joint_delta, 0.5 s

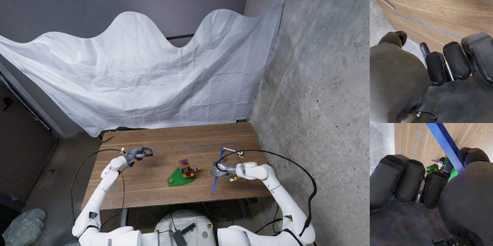R joints -80 -79 33 -118 -63 59 -4, 422 -257 223, 59 -19 -78, -37 -93 -5, 12, tips -65 -154 217, -65 -175 218, -31 -144 124, -10 -148 121, 4 -149 111. L joints 32 59 24 -100 -31 24 -28, 594 201 222, -7 -88 -47, 82 22 -53, 27, tips -51 143 225, -49 179 226, -23 143 133, -4 147 129, 11 154 118. Camera -90 -40 1311, 67 -1 -75, -6 -100 -3

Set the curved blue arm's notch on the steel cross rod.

R620471395439560468558488m500500500r500500500l500500500 L461538478459436612434499m500500500l500500500
